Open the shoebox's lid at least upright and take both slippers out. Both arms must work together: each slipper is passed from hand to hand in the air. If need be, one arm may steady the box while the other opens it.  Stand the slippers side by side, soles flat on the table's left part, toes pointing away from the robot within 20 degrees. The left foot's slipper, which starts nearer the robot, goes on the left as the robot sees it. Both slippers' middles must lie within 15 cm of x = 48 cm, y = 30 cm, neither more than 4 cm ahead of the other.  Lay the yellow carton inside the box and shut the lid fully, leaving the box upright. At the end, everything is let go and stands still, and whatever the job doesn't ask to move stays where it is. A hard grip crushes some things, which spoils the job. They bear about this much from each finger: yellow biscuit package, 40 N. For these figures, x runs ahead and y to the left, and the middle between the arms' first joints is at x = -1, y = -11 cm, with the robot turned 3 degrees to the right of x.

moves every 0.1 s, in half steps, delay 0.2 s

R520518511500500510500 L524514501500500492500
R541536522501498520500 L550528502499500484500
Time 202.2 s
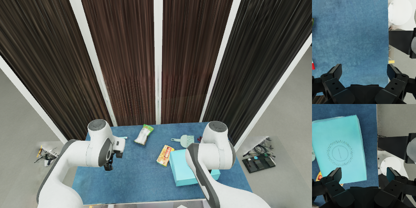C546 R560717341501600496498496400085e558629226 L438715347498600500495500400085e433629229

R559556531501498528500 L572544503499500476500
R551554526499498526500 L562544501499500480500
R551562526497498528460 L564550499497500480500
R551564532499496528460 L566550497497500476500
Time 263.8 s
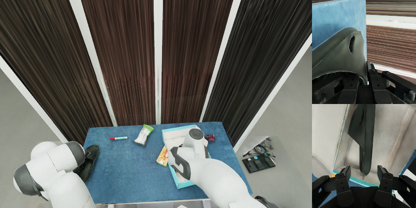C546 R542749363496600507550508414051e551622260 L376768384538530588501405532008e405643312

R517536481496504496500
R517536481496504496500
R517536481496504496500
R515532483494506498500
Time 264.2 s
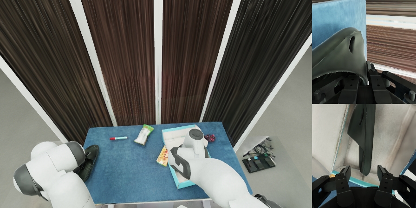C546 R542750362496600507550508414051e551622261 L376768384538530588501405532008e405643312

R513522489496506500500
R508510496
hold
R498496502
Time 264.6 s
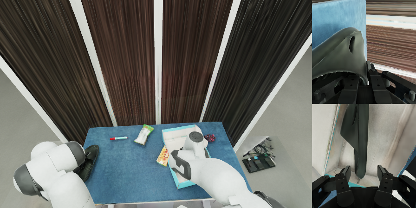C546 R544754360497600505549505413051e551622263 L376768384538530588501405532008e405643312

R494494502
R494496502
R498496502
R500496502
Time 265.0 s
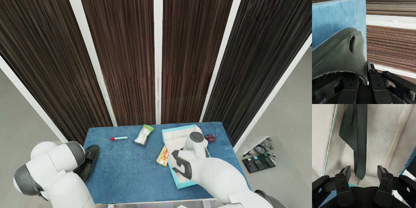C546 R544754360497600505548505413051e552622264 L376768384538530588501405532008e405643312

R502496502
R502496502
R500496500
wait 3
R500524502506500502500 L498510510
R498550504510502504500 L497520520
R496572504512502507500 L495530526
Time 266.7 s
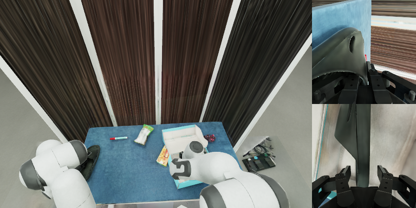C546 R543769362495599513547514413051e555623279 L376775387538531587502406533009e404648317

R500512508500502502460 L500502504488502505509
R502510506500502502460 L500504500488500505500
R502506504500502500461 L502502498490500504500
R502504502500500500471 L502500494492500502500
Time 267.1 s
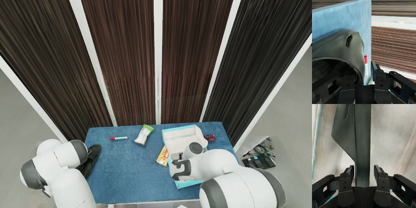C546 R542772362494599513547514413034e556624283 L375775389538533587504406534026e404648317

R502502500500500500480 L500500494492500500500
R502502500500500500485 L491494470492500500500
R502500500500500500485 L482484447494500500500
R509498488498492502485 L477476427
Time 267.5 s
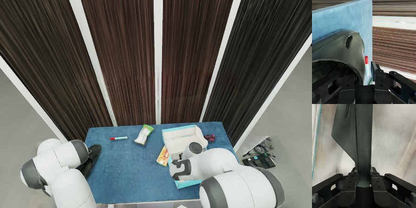C546 R542772362494599513547514413015e556624284 L375775389537534586505406535026e405647317

R515494475498484502490 L470470413
R522492463496476504490 L470466407
R524488451496472504490 L474462409
R525480443494472506490 L482448415
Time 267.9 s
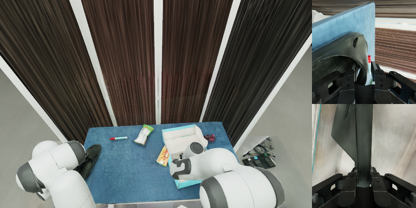C546 R543773362493599513549514414015e556624283 L370774381537538585506408539026e404645314

R521474439492472508490 L486434419
R514466445490478510490 L499412444504502496500
R508460452490484510490 L508394466504502494500
R500456460489490512490 L517384485504502494500
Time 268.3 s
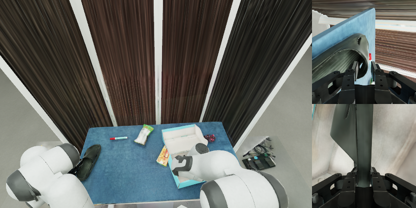C546 R546772359490599510558514420015e556624281 L365770371536539585506408540026e402642308

R495460468494492510490 L520406491
R493456474493494512490 L536416492500500490500
R491450478493494512490 L552422492497500484500
R491446478493494514490 L564420493495502478500
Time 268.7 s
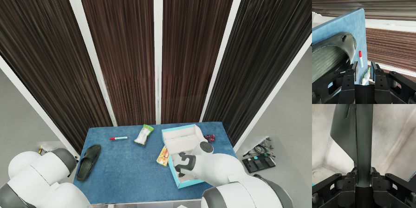C546 R548769355486599504562512422015e555623275 L364756369537536585505407537026e406634298

R491450484495494512490 L554436492497502484500
R487434483495496514490 L572424495495502474500
R481418481495496514490 L592412498494502466500
R477398481495498514490 L614396501494502456512
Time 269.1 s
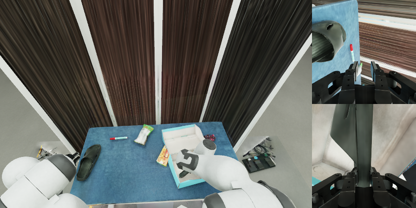C546 R549766353483598500562511423015e555622271 L370745370541534585497407538026e411628288

R475380483497498514490 L624384504494502454512
R471360487502504508490 L630380504494502452509
R468346491504508502490 L630380502494504452500
R466336490506512498490 L630380500492504452500
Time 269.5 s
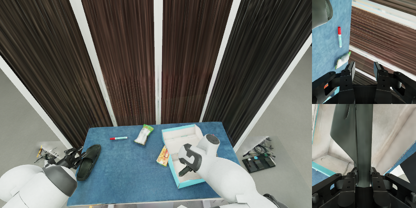C546 R547755352477597496562511422015e554622261 L384730373548526584477411540037e418624275

R466334488506512494490 L628382500492502452500
R473376483504508496490 L606404499494500460500
R479422479 L580426496495498468500
R483464475 L556450495497498476500
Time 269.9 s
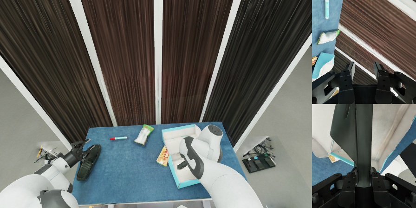C546 R544734355477597500557513419015e551623247 L402713376556516582457421544038e425622259

R485486475 L540466494499498482500
R485492477 L532476497499496486500
R485492477 L528482499499496488500
R487492481 L526484499498498490500
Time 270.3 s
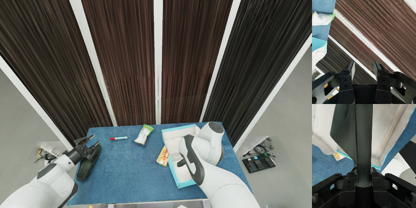C546 R544728354478597502555514418015e549624241 L410704376558510581449427545038e429623250

R491490488 L524486499498498492500
R494492492 L522486499498498492500
R496494494 L522484499498498492500
R498500496 L520488497498498492500
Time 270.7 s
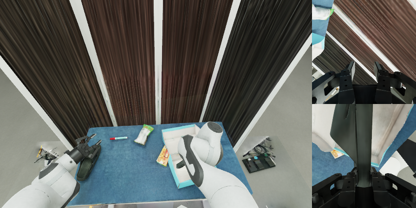C546 R542727352478598500556513418015e549625240 L413702376558508581446430546038e430623247

L514492497498498494500
R498504500 L510496496
R496502502 L508500496
R498500504 L508500496
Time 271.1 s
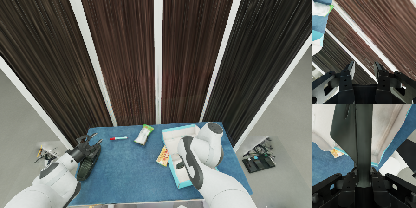C546 R542726351479598501556513418015e548625238 L414700376558507581444431546038e430624246

R498500504 L508502496
R498500504 L508500496
R500500506 L506498498
R500500506
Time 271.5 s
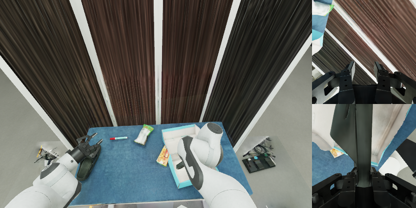C546 R542727351479598500556513418015e549625238 L415700376558507581443432546038e430624245

R500500506
R500500506
R500500506
R500500506
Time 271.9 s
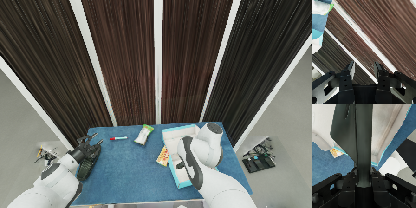C546 R542727351479598500556513418015e549625238 L415700376557507582443432546038e431624244

R500500506
R498500504
R498500504
hold
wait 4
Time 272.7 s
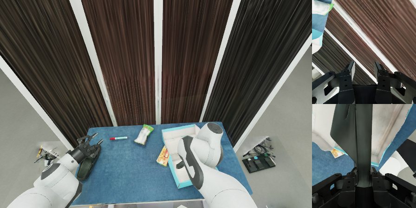C546 R542727352478598501556513418015e549625238 L415700376557507582443432546038e431624244

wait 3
R476484507506494504490
R449470516510488508490 L500504502
R431456523512482511490 L498504502502500502500
R423450525513478513490
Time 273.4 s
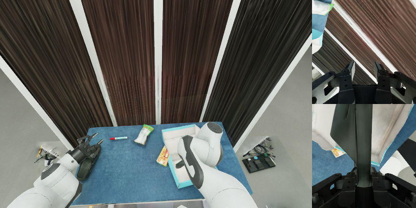C546 R541726352477597501556514419015e549625239 L415700376557507582443432546038e431624244

R421448524515476513490
R423450525513474513490
R423454525513474513490
R421456528513472513490
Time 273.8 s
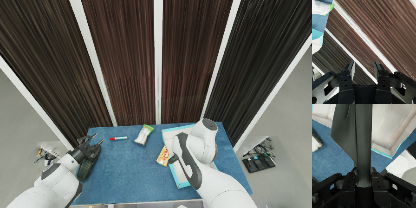C546 R528719356471595505562523425015e551625238 L415700376557507582442432546038e431624244

R421460530513472513490
R418464532515472515490
R416468534515472515490
R418470536515472515490
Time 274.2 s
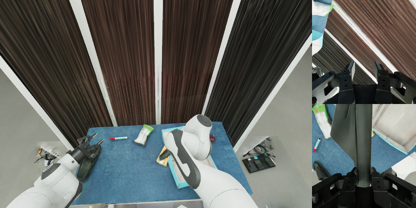C546 R518712359464593508568531433015e553625239 L415700376557507582443431546038e431624245

R416472536515472515490 L520496511
R414474540515472515490 L539492522
R412476540515472515490 L557492531
R410480542517470515490 L565494533
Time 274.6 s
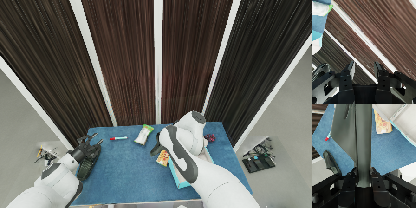C546 R503706364455589510573543446015e554623244 L416700377557506582443431545038e431624245

R410484544517470515490 L565496533
R410486544517470515490 L561494531
R408490546517470515490 L559494531
R408492546517470515490 L557492531
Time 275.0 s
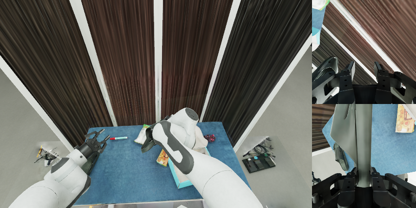C546 R490703369447584510575552459015e555622251 L425699382558505581443431545038e430623246

R412494546517472513490 L553492528
R432496537514478511490 L537494522
R440498533512482509490 L529496519
R449498528512484509490 L523498517
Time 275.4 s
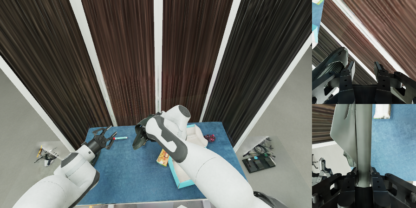C546 R478702375440580509575560472015e554621261 L435697387558505581443432545038e431623247

R453498526512484509490 L521500517
R457496522512484507490 L521502515
R463496518510486506490 L517502513
R467496517510488504490 L514502511
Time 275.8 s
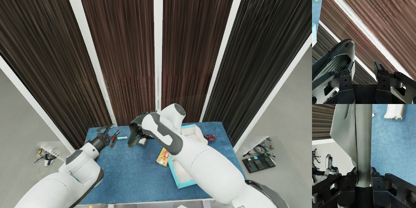C546 R471702378436577507574564479015e552622267 L439696390558505581443431545038e431623248

R471496515510490504490 L510502510
R473496515510490504490 L510502508
R473494513508492504490 L510502508
R475494513508492504490 L510502508
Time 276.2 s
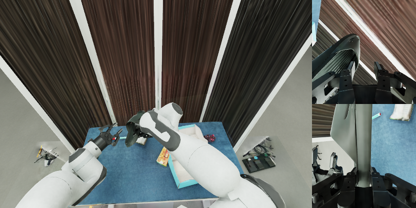C546 R467703380435576506574565483015e551622271 L442696391558505581443431545038e431623248

R480494509508492504490 L506502506
R486494507508494502490 L502502504
R490494506506494502490 L498504504
R492494504506496502490 L496504502
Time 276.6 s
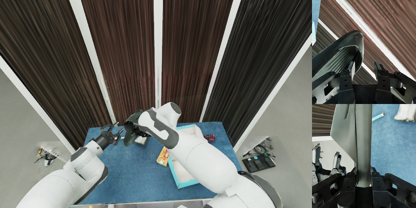C546 R465703381433574506573567485015e551622273 L443696392558505581443431545038e431623249

R492494502506496502490 L496504502
R494494502506496502490 L496504502
R494494502
R498496502
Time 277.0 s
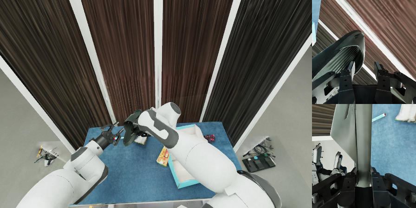C546 R464702381433574506573567487015e551623273 L443696392558505581443431545038e431623249

hold
hold
R504500502
R504500502
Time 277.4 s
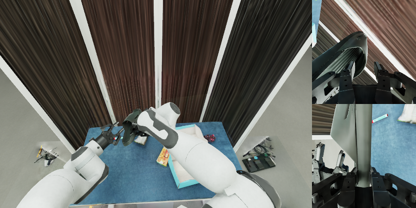C546 R463702381432573507573568489015e550623273 L443696392557506582443431545038e431623249

hold
hold
hold
hold
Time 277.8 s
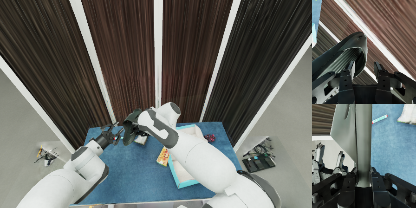C546 R463702382432573507573568489015e550623273 L443696392557507582443431545038e431623249

L515502525
L528506545498500498500
L530508549
L534514556
L528518555
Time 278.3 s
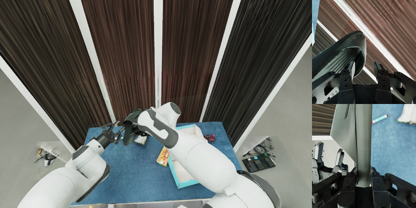C546 R463702382432573507573568489015e550623273 L445696395557506582442432545038e431622251

L524518551
L520516545
L514514535
L513510529
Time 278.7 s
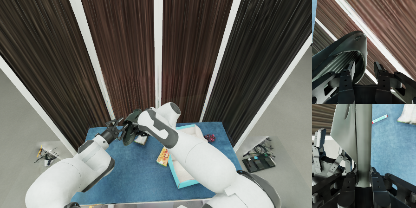C546 R463702382432573507573568489015e550623273 L449697401557506582442432546038e432622258

L511508525
L511506523
L513506523
L513508523
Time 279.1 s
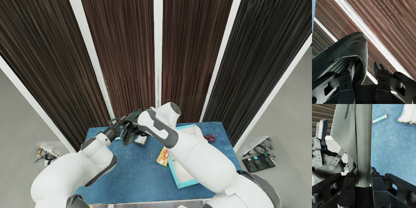C546 R463702382432573507573568489015e550623273 L451698405557506582442432546038e432621263

L513508521
L511510517500500502462
L507510512500500502462
L506510508500500502466
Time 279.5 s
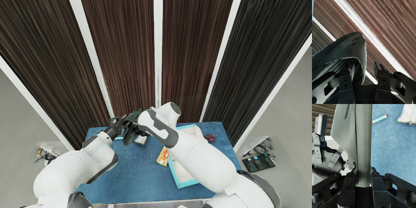C546 R464702382432573507573568489015e550623273 L452697407557506582442432545036e432621265

L506508506500500500474
L506508504500500500483
R498502496 L504506504500500500491
R498502494 L504506504500502500493
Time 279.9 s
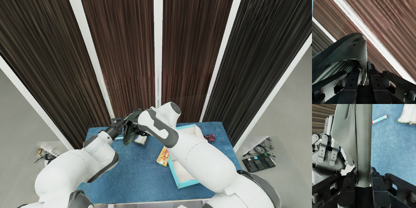C546 R464702382432573507572568489015e550623273 L452698408557506582442432545008e432621266

R498502494 L504506504500502500493
R498500494 L504504504500502500493
R498498494 L504502504
R498498494
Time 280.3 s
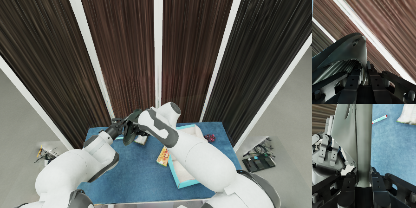C546 R464702382432573507573568488015e550623274 L453698408557506582442432545007e432621266

R496498494
R496498492
R496498492
R496498492
